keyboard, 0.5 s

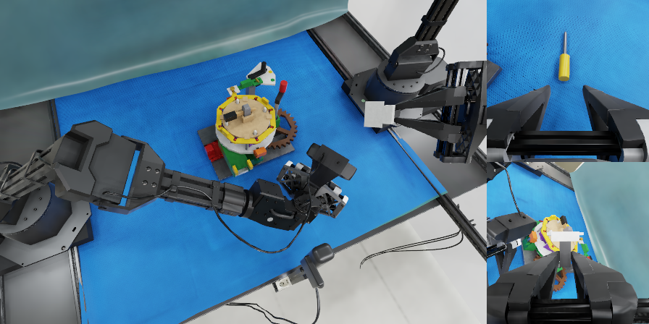R 266 354 275, -95 25 16, -5 -67 74, 11. L 197 600 273, 48 59 65, 80 0 -60, 34. Camera 646, 2 89 46, 100 -2 0

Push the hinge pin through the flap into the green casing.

R> x11 L> r1
